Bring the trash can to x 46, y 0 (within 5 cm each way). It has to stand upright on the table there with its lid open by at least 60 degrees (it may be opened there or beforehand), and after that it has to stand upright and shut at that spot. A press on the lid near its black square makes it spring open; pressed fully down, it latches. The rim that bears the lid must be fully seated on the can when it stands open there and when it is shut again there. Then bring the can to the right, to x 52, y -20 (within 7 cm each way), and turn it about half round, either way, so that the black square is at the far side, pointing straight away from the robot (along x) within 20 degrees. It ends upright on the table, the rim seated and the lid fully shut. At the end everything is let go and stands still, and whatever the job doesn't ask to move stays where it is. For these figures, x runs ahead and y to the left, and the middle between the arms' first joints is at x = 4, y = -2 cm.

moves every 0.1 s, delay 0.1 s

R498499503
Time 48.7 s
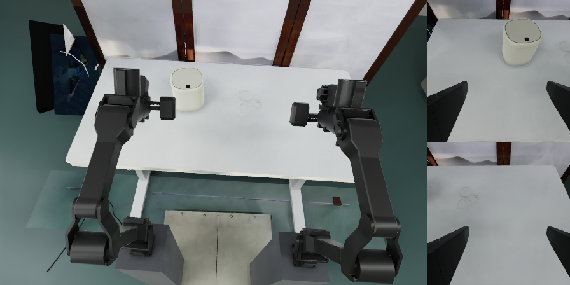C557 R580648376504565576600501493087 L456649381505565575600499495087

R493498510500497501500
R487495521501495502500
R480494532502493503500
R471493541502490503500
R464495548502488504500
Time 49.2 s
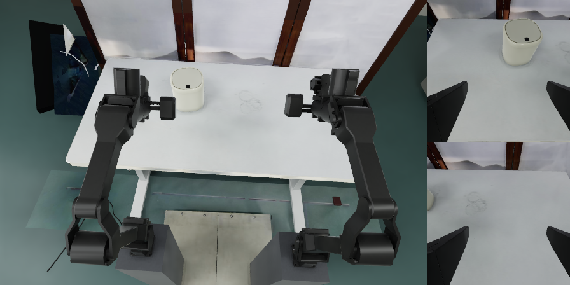C557 R572646388495564577600504503086 L456649381505565575600499495087

R458499553502487504500
R452504555502486505500
R446508556502485505500
R441513554502485506500
R438519550502485505500
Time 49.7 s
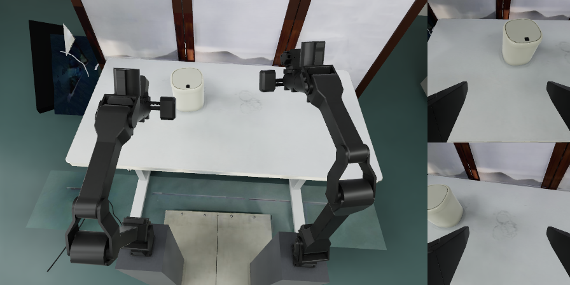C557 R551649414473560575596512525086 L456649381505565575600499495087

R436523545502485505500
R437528538502485505500
R439530531502486505500
R444530524501487504500
R451527518501489504500
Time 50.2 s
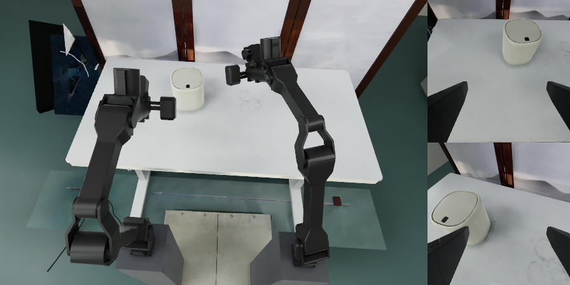C557 R521663435450555567586519548086 L456649381505565575600499495087

R460524512501491503500
R471520507500493502500
R483512503500496501500
R494503502
hold
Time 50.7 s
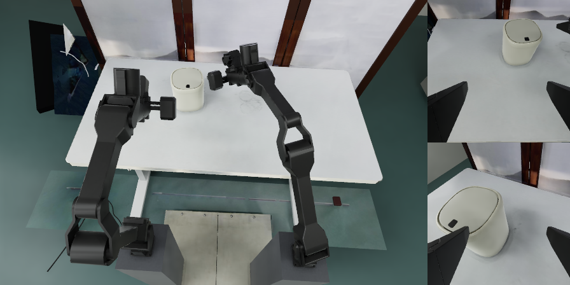C557 R506673439440553560578522558086 L456649381505565575600499495087

hold
hold
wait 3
L500500503
L501499511499501499500
L502499522498502497500
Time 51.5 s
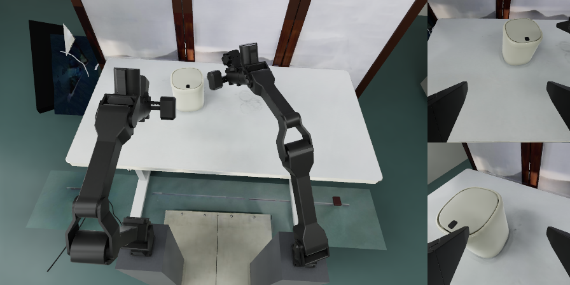C557 R506673440440552561578522558086 L456649382505566575600499494087

L501498534497502496500
L501502543496503495500
L500506550496503494500
L498512555496503493500
L497517558496504493500
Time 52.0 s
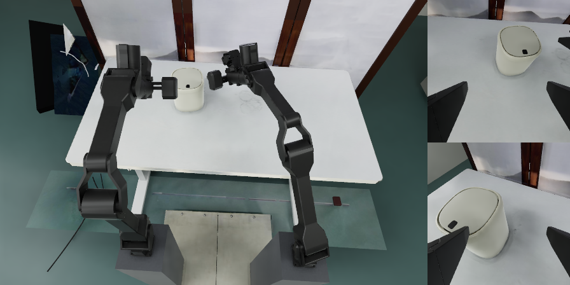C557 R506673440440552561578522558086 L457652402514570570599489491087

L495523557496504493500
L493527554496503493500
L491530548496503493500
L491530542497503493500
L492528533497502494500
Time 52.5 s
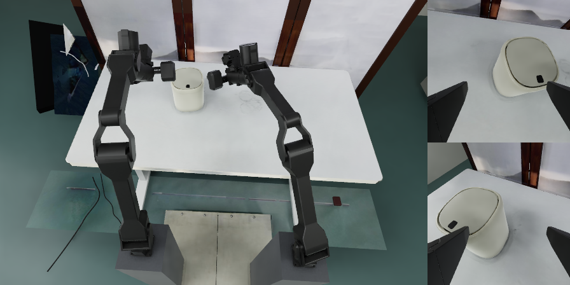C557 R506673440440552561578522558086 L454665428527573563596476487087

L494522524498501496500
L496513514
L498505505
hold
hold
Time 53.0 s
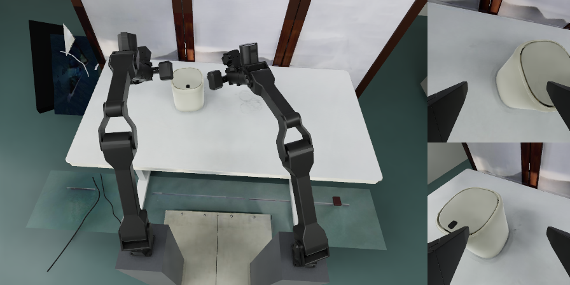C557 R506673440440552561578522558086 L452674437531573561595471487087

hold
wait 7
R496504501501500501460 L502504505500501500460
R492509503502499501460 L504507509500501499460
R492513504501499501460 L504510511500501499460
R491512504501499500460 L504510511500501500460
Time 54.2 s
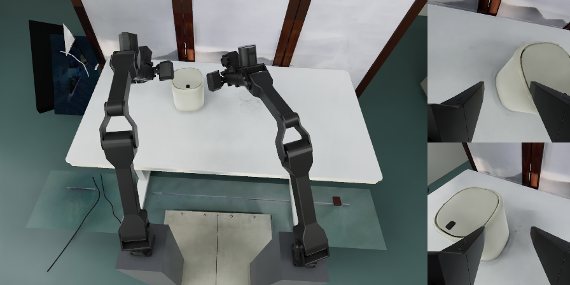C557 R504675441440551561578521559039 L453676439532573561595471486039

R491511504502499500472 L504509511500501500471
R492511504502499501483 L504509510500501500483
R492512503 L503509509
R493510503501499501500 L503508508
R493508503 L502507508
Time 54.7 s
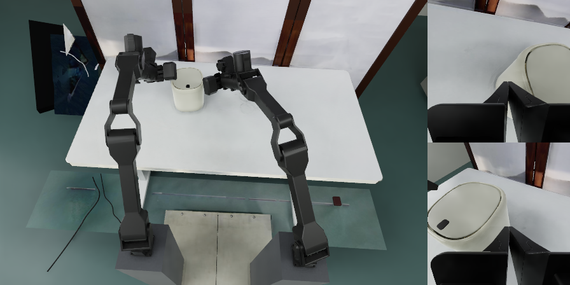C557 R501681443438549562577520561000 L455680443533573560594471484000

R496506502 L501505506
R497506501 L501505503499501500500
R498506501501499500500 L503506501
R497507500 L502508500
R498508500 L502508500499500500500
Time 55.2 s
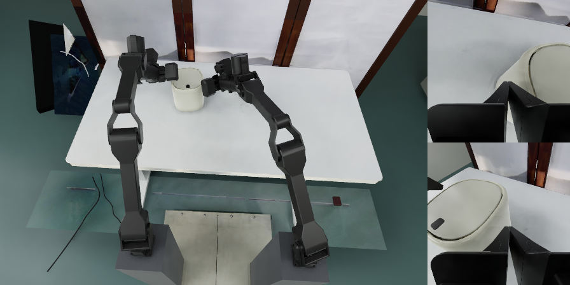C557 R499684444437548562576520562000 L456683445533573559594470484000

R497506500 L501507501
R497505500 L501504501
R498505500 L501506500499500500500
R497503500 L503504500
R496502500501499500500 L504502500
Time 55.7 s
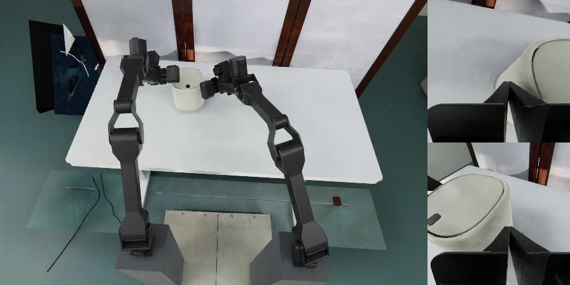C557 R498687444437548561576520562000 L457686445534574558594470483000

R495500500 L504500500499501500500
R496500500501499501500 L504501500
R495500500 L504501500
R495500500 L505501500
R496500500501499500500 L505502500500501500500
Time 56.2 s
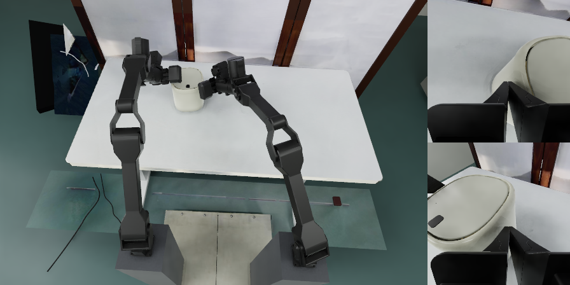C557 R496687444436546561575519563000 L459686445534575557594470482000

R495500500 L504500500
R495500500501499501500 L504500500
R496500500 L504500500
R497501499 L503500500
R497501498 L503501500
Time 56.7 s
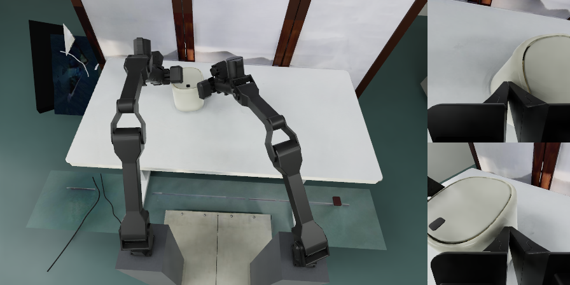C557 R495687444436545562575519564000 L460686445534575557594471482000

R497500499 L503500500
R497501498 L503500500
R498500498 L503500500
R498501498 L503500500
R497501499
R497501499
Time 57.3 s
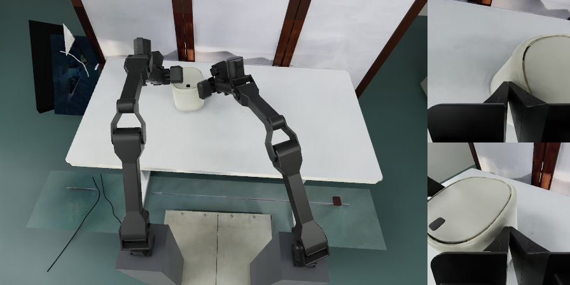C557 R495687444436545562575519564000 L460686445534575557594471482000

R498500498
R498500498
R498501498
R496501498
R496500498
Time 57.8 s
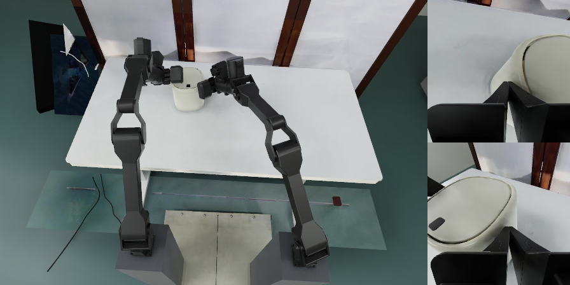C557 R495687444436545562575519564000 L460686445534575557594471482000

R497501497 L501500499
R499501497499499499500 L502501498499501499500
R499501495498499499500 L503501496
R500500494497499499500 L504500495498501500500
R501502492495500498500 L505502493496501500500
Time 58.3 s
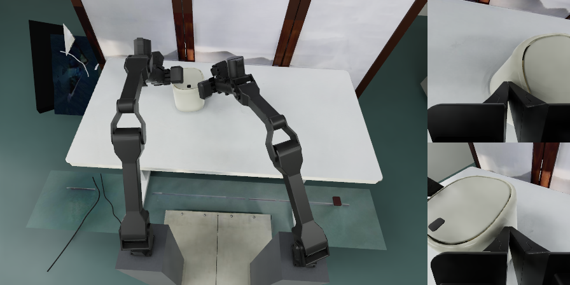C557 R496687444436547561575519563000 L461686444535575556594470482000

R503502492494500498500 L506500492496501500500
R504501490494500498500 L508502489496501500500
R505502488493500497500 L508502488497502500500
R506502487493500497500 L509502487497502500500
R506502488493499497500 L510502487497502500500
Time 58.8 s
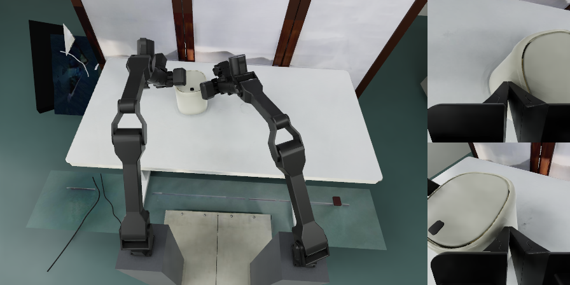C557 R499687440439555557577522560000 L464686440536578551593469482000

R506503488493499497500 L509501487498502500500
R503502491495500498500 L508501490
R503502490495500499500 L506501491
R505502489494500499500 L508501489500502500500
R506502488493500498500 L510501488
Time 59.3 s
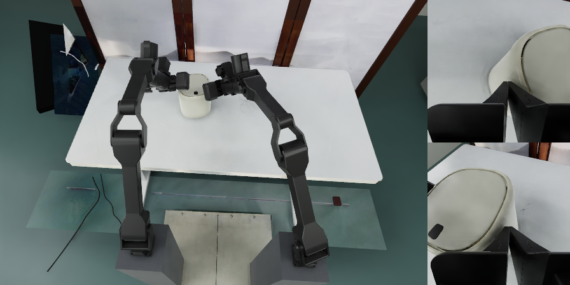C557 R503687435442563552578525557000 L468686434537579549593469480000

R505503488493500497500 L510502487500502500500
R505502488494500498500 L510501487501503500500
R506502487494499498500 L509501488
R504501491496499499500 L507501492
R503502491496500499500 L507501491500502500500
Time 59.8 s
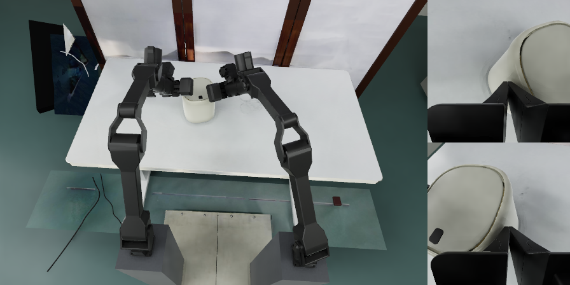C557 R507687430445570546580528553000 L472686428538579548592469477000

R504502490496500499500 L508500489
R505502488495500498500 L509501487501502500500
R506502488495500498500 L510500487
R505502487495500499500 L509501488501502500500
R505502487496500499500 L510501488501503500500
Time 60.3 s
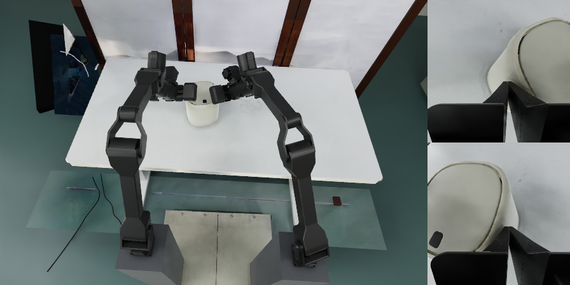C557 R510688425447575541581530550000 L476687422540578548592470474000

R506502488496500499500 L509500488
R506501488495500499500 L509499488501502499500
R503500493497500499500 L506500492
R502501492 L506501492500502500500
R503501490 L508499490501503500499
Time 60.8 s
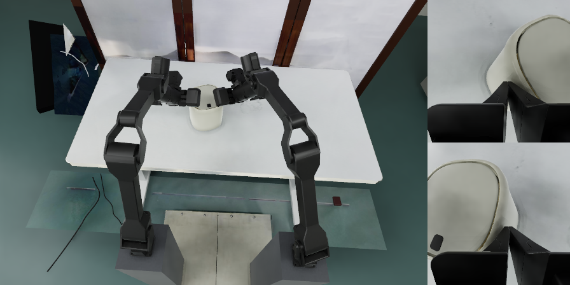C557 R514688420450578537583531547000 L479687417542578547591469471000

R506502489499500500500 L510500487
R506501489 L509500487501502500500
R505500488499500501500 L510500487501503500500
R505500488 L510500488501503500499
R505501489499500500500 L510500488501503500500
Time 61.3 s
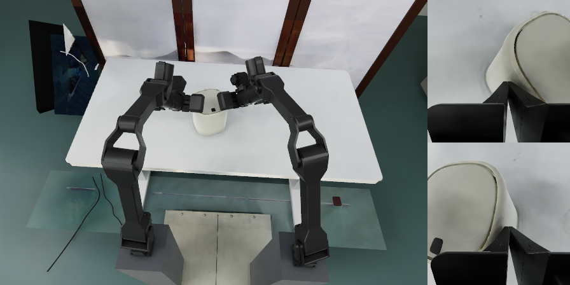C557 R518688415450578537583531546000 L483687411543577547589470467000

R505501489 L510500488
R502501492 L506499492
R502500492499500501500 L506499492501502499500
R503501489 L508499490501503499500
R505501488499501500500 L509500488501503500500
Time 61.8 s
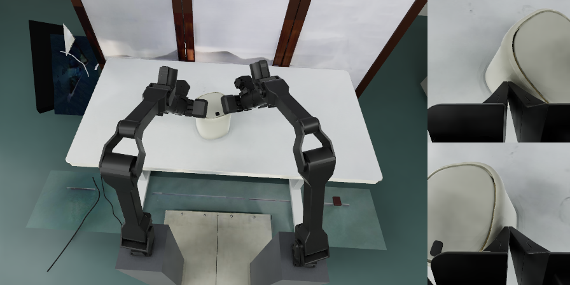C557 R521688411451579537584531544000 L487687406545577546588470464000

R505500489 L510500488501503500499
R505500488 L510499488502503499499
R506501488499500501500 L510500487501503499500
R505501488 L510500487501503500500
R505501489499500500500 L510499488501503500499
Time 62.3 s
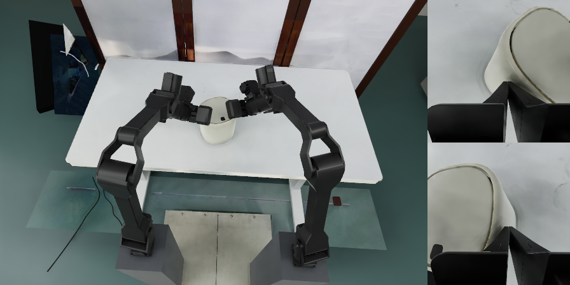C557 R526688406452579538585532542000 L491687400547576545586470459000

R502500492 L507499492
R502500491 L507500492501503499499
R503500490499500501500 L508500490502503499499
R504501490 L508499490501503500499
R502500491 L507499491501502500499
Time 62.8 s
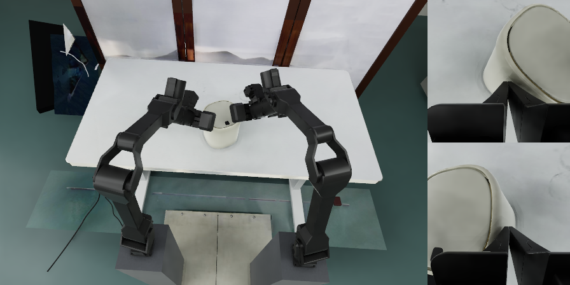C557 R530688402453580538586531540000 L495687394550575544584471455000

R502500492500500500500 L507499492501502500499
R501500493 L505500493
R500499495 L504499496501502499499
R504499499500501501500 L497499496501500499499
R509499501500502501500 L489500497500498500499
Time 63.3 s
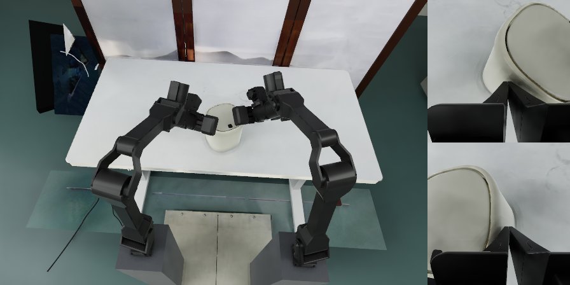C557 R531688399454580538587531539000 L496687391551574544583471453000

R511500502499503501500 L487499497500497500499
R507494501 L485496498500496500499
R502489499 L486494498500496500499
R500485498 L487492498501497500499
R501484498501500499500 L487492498501497501499
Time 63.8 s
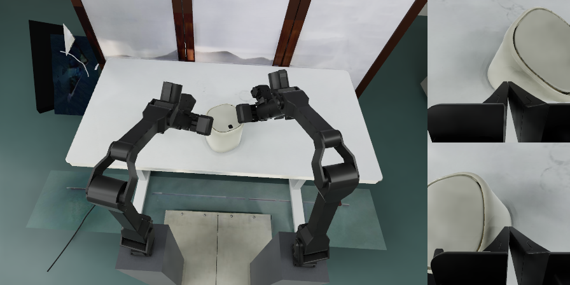C557 R534685399454580539587533537000 L492684390550573546584470455000

R501484498 L487492498500496501499
R501485498 L486491498500496500499
R501487498 L488492498500497500499
R497491494501499499500 L488492498501497500499
R494496490502498498500 L488493498502497500500
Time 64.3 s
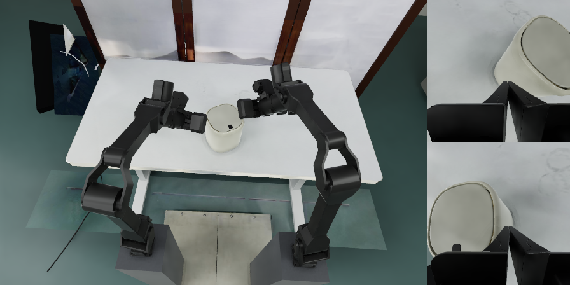C557 R534678398454580540587532537000 L487680389548573548586470459000

R492497487502498497500 L487492499503496500499
R492498487502498497500 L487493499502496501499
R493497488502498498500 L488493498502496500499
R493497488502498498500 L488493498502497500500
R492497488502498498500 L487493498502497500499
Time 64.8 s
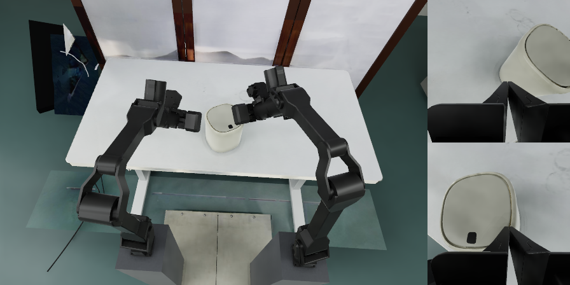C557 R530676392456580540587527541000 L482676388546571554588471462000

R493497489502498497500 L488493499502497500499
R495498492 L491495499502497500499
R496499493501499499500 L492496499501497501499
R495499492501498499500 L492496499501497501499
R495498492 L491495500502497500499
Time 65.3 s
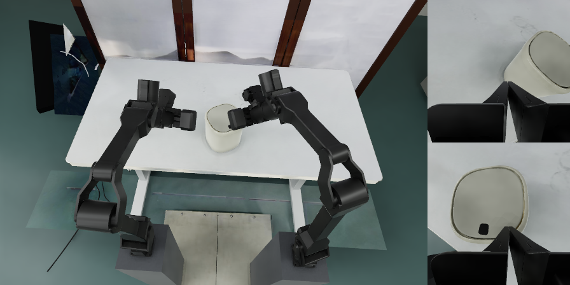C557 R527675388458581541587522544000 L478673387544569557589472465000

R495499492501498499500 L492496500502498500499
R496500493501499498500 L492497499
R496499493 L493497499501498501499
R496499495501499499500 L494497499
R497500495 L494498500501498500499
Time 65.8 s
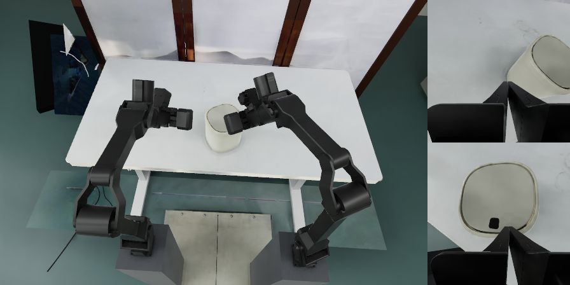C557 R525675384459581542586519547000 L475671387543568560590473466000

R498500496501499499500 L494498500
R498499496 L494498500501498500499
R497500496501499499500 L495498500
R497499496 L495498500501498501499
R497500496501499499500 L494498500
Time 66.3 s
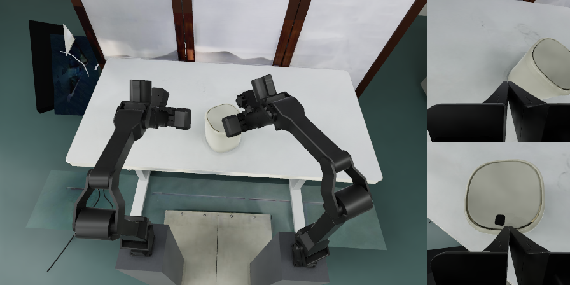C557 R524674382460581542586518548000 L474670387542566562590473467000

R498499496 L494499499501498500500
R498499496 L494498499
R497499496501499500500 L495498499
R497499497 L495498500501498501499
R497499496501499499500 L495498500
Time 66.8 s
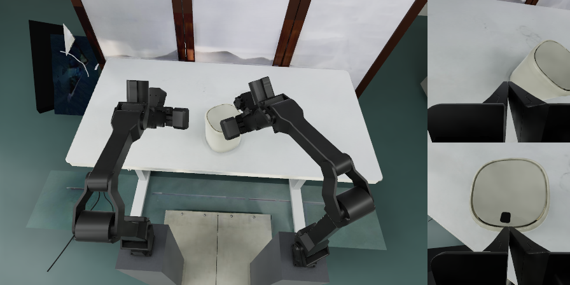C557 R522674380460581543585516550000 L472669387541566563591473468000

R498500497 L495499500
L496499500
L497500500
L498500500
L498500500
